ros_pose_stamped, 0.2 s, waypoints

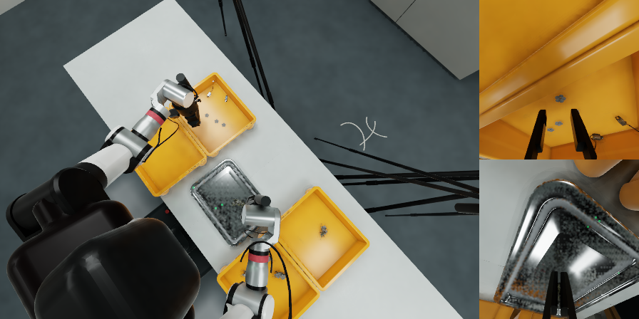R 301 -73 55, 0 0 -100, -86 -51 0, 3. L 377 412 51, -8 4 -100, 50 87 0, 32. Camera 301 -21 1019, 12 14 -98, 78 -63 0
right_pose: {position: {x: 0.3015, y: -0.0734, z: 0.0548}, orientation: {x: -0.869, y: 0.495, z: -0.002, w: 0.000}}
right_gripper: {position: 0.0029}
left_pose: {position: {x: 0.3768, y: 0.4123, z: 0.0506}, orientation: {x: -0.257, y: -0.965, z: -0.009, w: 0.044}}
left_gripper: {position: 0.0319}

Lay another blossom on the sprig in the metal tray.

right_pose: {position: {x: 0.3015, y: -0.0734, z: 0.0548}, orientation: {x: -0.868, y: 0.496, z: -0.002, w: 0.000}}
right_gripper: {position: 0.0000}
left_pose: {position: {x: 0.3768, y: 0.4124, z: 0.0452}, orientation: {x: -0.257, y: -0.965, z: -0.010, w: 0.044}}
left_gripper: {position: 0.0323}
